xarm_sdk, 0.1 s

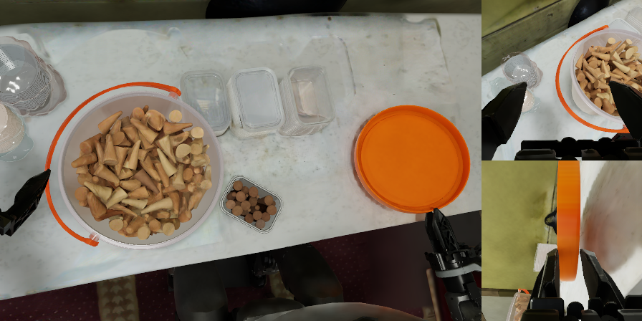R 162 -293 73, 97 21 -10, -5 -22 -97, 21. L 232 346 279, 69 -38 -62, -47 -88 2, 82. Camera 153 199 704, 17 -21 -96, -4 -98 21
right.set_servo_cartesian([161.7, -293.1, 72.9, -95.6, -11.6, -77.0])
right.set_gripper_position(223)
left.set_servo_cartesian([232.4, 346.4, 278.8, 178.6, -51.9, -27.1])
left.set_gripper_position(850)

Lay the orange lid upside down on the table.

right.set_servo_cartesian([134.1, -288.4, 60.8, -93.8, 0.4, -82.9])
right.set_gripper_position(0)
left.set_servo_cartesian([232.4, 346.3, 279.0, 178.6, -51.9, -27.1])
